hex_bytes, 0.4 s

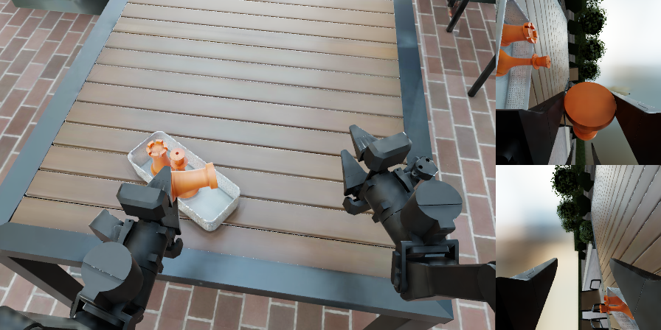R 172 527 393, -37 0 93, 0 100 0, 65. L -124 530 317, 20 1 98, 1 -100 1, 50. Camera 728, 0 83 55, 100 0 0

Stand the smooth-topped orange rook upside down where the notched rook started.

8B98047D880485F7FE3E48008008008008008008D7
